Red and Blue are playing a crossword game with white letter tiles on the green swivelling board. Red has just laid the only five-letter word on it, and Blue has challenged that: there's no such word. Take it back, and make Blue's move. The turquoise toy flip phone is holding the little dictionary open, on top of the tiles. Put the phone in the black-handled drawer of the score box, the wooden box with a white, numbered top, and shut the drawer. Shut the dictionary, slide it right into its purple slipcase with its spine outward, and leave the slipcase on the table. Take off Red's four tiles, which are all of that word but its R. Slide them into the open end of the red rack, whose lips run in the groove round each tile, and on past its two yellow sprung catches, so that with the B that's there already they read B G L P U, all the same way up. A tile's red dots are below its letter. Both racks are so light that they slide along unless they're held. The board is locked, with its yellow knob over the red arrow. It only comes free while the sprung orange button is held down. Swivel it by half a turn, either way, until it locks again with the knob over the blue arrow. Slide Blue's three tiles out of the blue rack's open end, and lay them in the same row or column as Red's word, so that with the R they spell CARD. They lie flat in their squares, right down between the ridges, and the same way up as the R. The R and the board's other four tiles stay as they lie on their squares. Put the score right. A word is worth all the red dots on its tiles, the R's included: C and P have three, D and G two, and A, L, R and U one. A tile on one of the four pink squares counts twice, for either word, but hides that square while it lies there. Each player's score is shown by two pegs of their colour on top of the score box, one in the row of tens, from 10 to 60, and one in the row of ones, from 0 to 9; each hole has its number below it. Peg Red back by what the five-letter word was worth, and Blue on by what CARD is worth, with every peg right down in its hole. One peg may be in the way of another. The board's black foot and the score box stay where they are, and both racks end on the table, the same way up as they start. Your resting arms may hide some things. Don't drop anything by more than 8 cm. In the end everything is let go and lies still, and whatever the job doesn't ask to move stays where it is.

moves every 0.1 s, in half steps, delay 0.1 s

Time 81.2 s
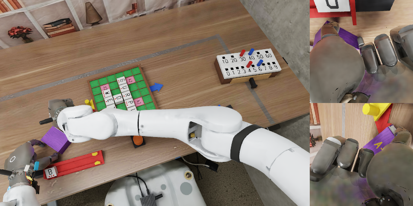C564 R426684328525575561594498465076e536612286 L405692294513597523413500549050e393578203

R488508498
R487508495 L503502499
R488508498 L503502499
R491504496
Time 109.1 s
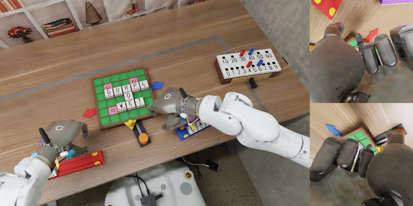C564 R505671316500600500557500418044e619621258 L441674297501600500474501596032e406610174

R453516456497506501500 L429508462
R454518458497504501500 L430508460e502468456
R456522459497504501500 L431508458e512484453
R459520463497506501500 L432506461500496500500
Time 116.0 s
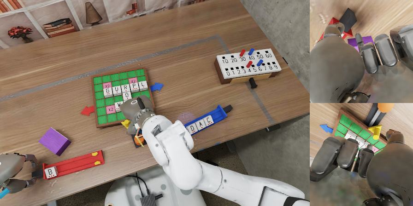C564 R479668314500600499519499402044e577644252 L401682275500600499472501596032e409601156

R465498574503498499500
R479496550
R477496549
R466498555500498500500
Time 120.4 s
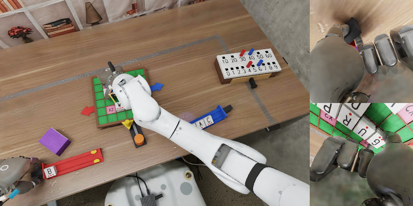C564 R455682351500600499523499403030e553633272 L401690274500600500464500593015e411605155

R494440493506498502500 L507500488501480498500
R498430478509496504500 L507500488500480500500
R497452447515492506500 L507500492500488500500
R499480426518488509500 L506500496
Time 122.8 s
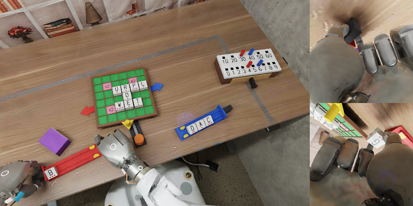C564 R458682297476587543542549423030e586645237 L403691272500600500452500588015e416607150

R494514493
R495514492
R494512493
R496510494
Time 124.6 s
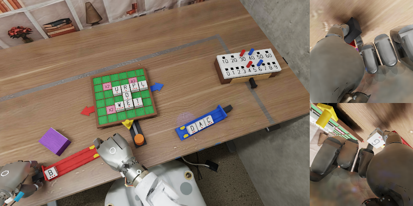C564 R456687296477587543541549423030e583646235 L403691272500600500452500588015e416607150

R490510505
R495510502
R494506500
R489504496
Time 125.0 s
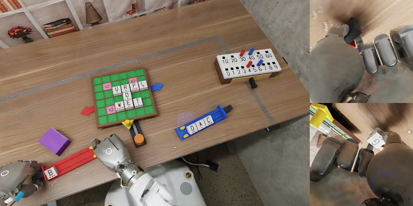C564 R454688296479588543540548422030e579646234 L403690272500600500452500588015e416607150

R486502492
R479502488
R473500485
R470500484
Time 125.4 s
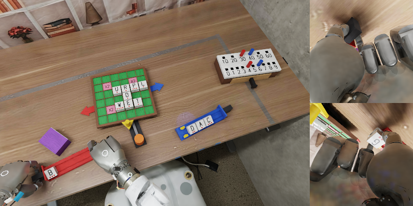C564 R451688294479588543540548422030e577647234 L403690272500600500452500588015e416607150

R472500485
R472502483
R483502489
R486500492
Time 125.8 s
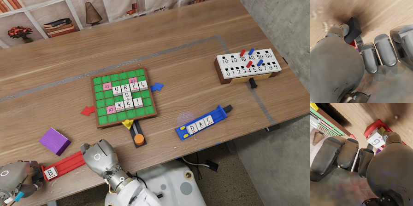C564 R446688291479588543540548422030e572647232 L402691272500600500452500588015e416607150

R486500492
R484500492
R486500492
R486500492
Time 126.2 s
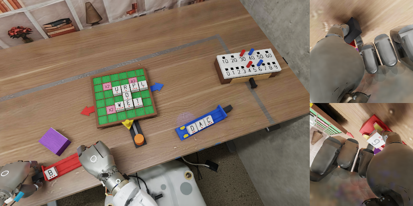C564 R444688290479588543540548422030e569647232 L403691272500600500452500588015e416607150

R487500495
R491500496500500500515
R496500499500500500515
R500500500500500500509
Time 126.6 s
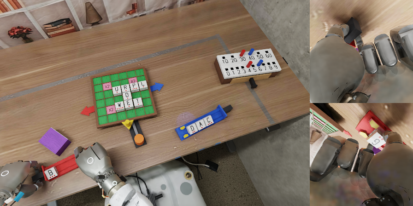C564 R442688289479588543540548422035e567647231 L403691272500600500452500588015e416607150

hold
hold
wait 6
R498472499
R497446497496500499500
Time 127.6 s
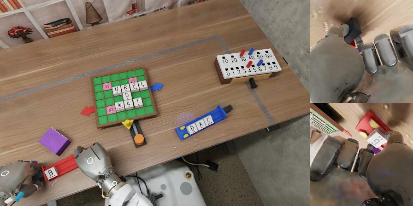C564 R442688289479588543541547422040e567647232 L403691272500600500452500588015e416607150

R496408509492502499500
R502392522490504498500
R518414548491506501500
R532452562491506501500
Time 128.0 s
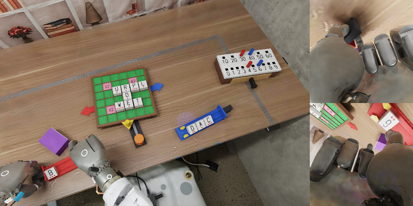C564 R443673291482591537540541418040e567647235 L403691272500600500452500588015e416607150

R544476569491506496500
R529480548494504498500
R528484550496504499500
R538496551493504497500
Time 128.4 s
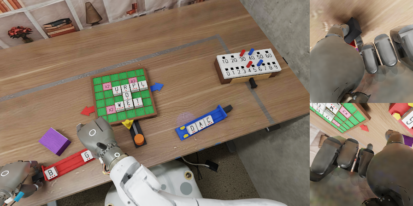C564 R449668300485593532538536415040e570646242 L403691272500600500452500588015e416607150

R550494569493506497500
R534490552
R532490551496504499500
R535496554494504498500
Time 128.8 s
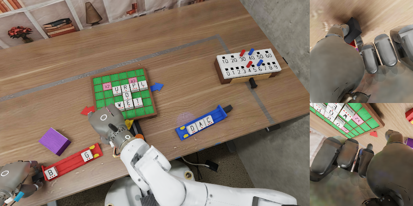C564 R456668310487595527537530412040e575645247 L403691272500600500452500588015e416607150

R547494572495506496500
R534494552
R532492551496504499500
R535496554492504499500
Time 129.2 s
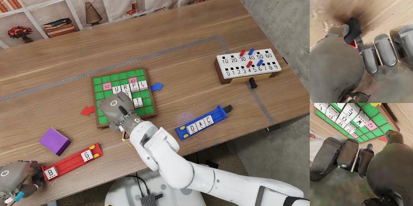C564 R463668320489597524535526410040e578644252 L403691272500600500452500588015e416607150

R546494574494506498500
R533492554
R534496552497504497500
R535500554493504497500
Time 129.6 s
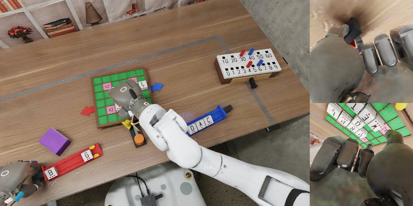C564 R469668329491598519533521408040e581642257 L403691272500600500452500588015e416607150

R546496574493506495500
R535494554497504497500
R535494552497504497500
R537500555493504497500
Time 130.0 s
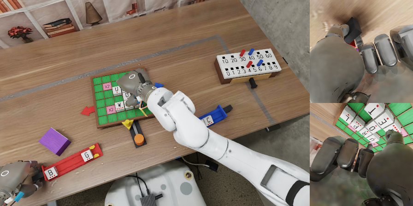C564 R476668339493599515532516407040e583639262 L403691272500600500452500588015e416607150

R547500572493506497500
R535498552496506499500
R535506548495506496500
R531514542491504496500
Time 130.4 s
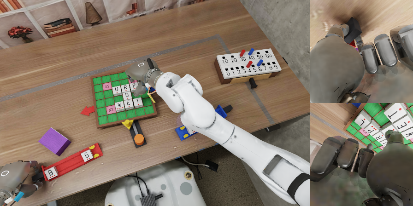C564 R483669349495599510530511405040e584637267 L403691272500600500452500588015e416607150

R537514549491506496500
R531508542493506497500
R520506527495504496500
R511512517
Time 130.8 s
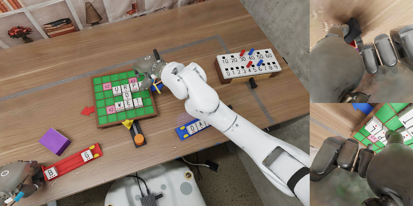C564 R488671356497600504527504404040e584635271 L403691272500600500452500588015e416607150

R505518510496502499500
R502520507
R500516506
R499514504496500499500
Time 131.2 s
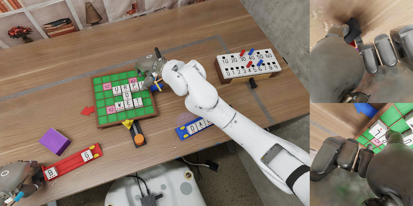C564 R489674358498600502525503403040e583634272 L403691272500600500452500588015e416607150

R499516502
R499514504496500499500
R499512504
R497506501
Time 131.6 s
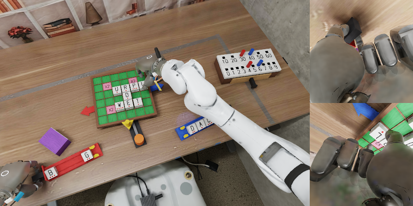C564 R490677359499600500525500403040e583634272 L403691272500600500452500588015e416607150

R496502499
R497502497
R497502497
hold
hold
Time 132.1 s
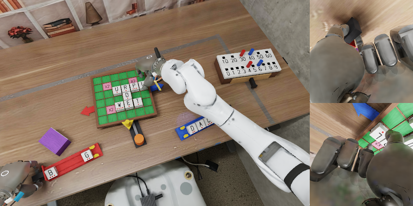C564 R490677360499600500525500403040e582634273 L403690272500600500452500588015e416607150

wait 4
R500512500
R501526498
R501532498
R500532500
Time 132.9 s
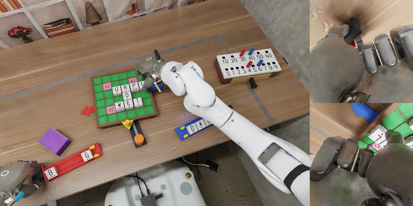C564 R489680359499600500525500403040e582634272 L403690272500600500452500588015e416607150

R499518502500502500481
R502508501500502500481
R500500500500500500492
R502500501500500500495
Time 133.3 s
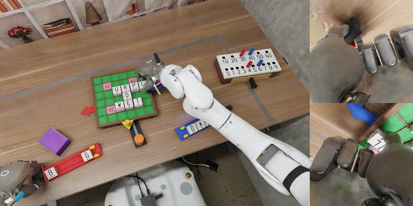C564 R489683359499600500525500403030e582635271 L403690272500600500452500588015e416607150

R502500501500500500495
R502500501500500500495
R499492502500500500505
R499484504
R498468506
R495454507
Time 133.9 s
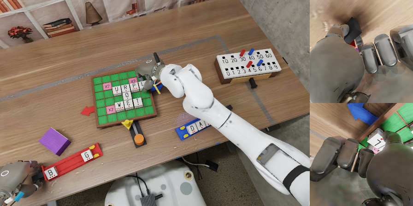C564 R489682359500600499525499403030e582635272 L403690272500600500452500588015e416607150

R488436491506498502500
R482428474511496504500
R472452450514494508500
R470484435512494507500
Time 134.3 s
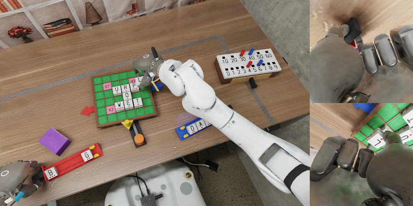C564 R486671356498600505527505404030e582635271 L403690272500600500452500588015e416607150

R468504421511492504500
R478504446507494503500
R475504447509494505500
R472502444513496505500
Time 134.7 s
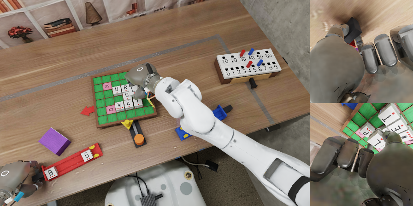C564 R481670345494599512530513406030e585638264 L403690272500600500452500588015e416607150

R463506423513492505500
R472506444505494504500
R475506447507494505500
R472500446513494505500
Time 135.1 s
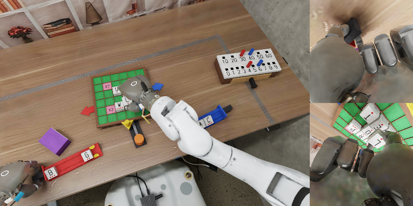C564 R476670335491598520533522408030e586641257 L403690272500600500452500588015e416607150

R461506425512492507500
R474506447505494504500
R475506447505496504500
R472500446513496505500
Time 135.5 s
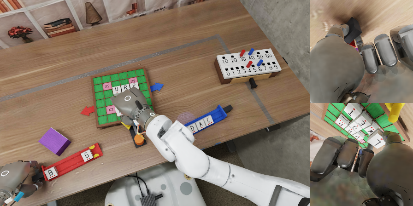C564 R471671325487595527536530411030e587643250 L403690272500600500452500588015e416607150

R459506424512492507500
R474508445505494504500
R477508450505494504500
R472502446513494505500
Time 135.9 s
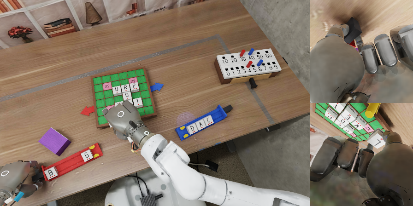C564 R465671315483593534538538415030e586644244 L403690272500600500452500588015e416607150

R464508428513492505500
R470526424509492504500
R477536433509494505500
R487534450506496502500
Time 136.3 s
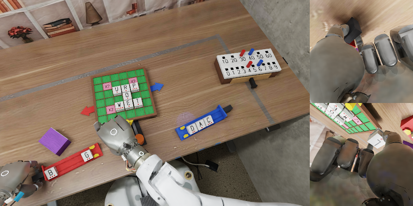C564 R459672303477588542540547421030e586645238 L403690272500600500452500588015e416607150

R493538467
R496534483
R497536486502500501500
R499522491
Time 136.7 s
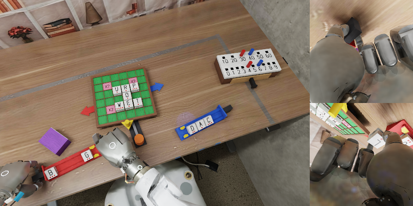C564 R458679297476587543541549423030e585646233 L403690272500600500452500588015e416607150

R498520493
R498516499
R499516497
R499514497
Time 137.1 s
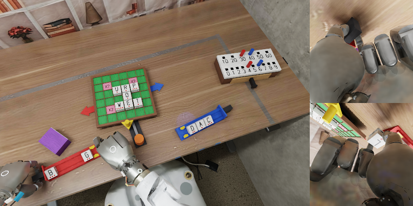C564 R458683296476587544541550423030e585646232 L403690272500600500452500588015e416607150

R497514497
R497516497
R499514497
R498506499
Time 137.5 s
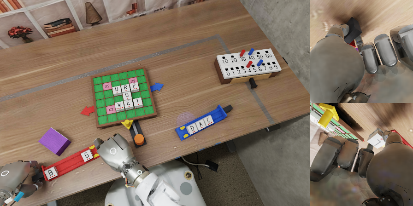C564 R457686295476587544541550423030e584646232 L403690272500600500452500588015e416607150

hold
hold
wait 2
R495504502
R488508504
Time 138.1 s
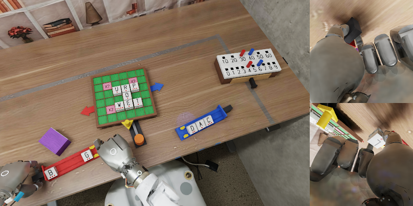C564 R457687295476587543541550423030e584646231 L403690272500600500452500588015e416607150

R488512504
R492510505
R494508504
R494502500
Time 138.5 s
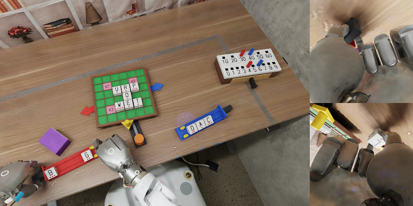C564 R455689296476587544540550423030e581646232 L403690272500600500452500588015e416607150

R489500496
R484500492
R477500487
R474498484
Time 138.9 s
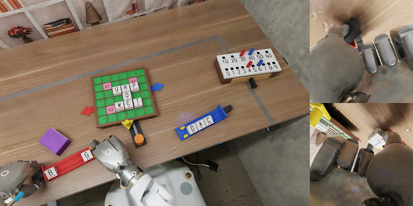C564 R453689295476587544540550423030e579647231 L403691272500600500452500588015e416607150

R470498482
R470500482
R470500482
R483500489
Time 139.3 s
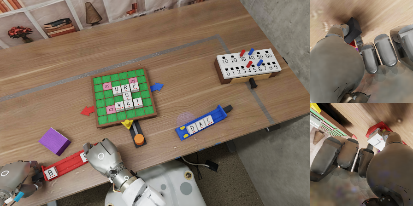C564 R447688292476587544540550423030e574647230 L403691272500600500452500588015e416607150

R486500492
R486500492
R485498490
R486498492
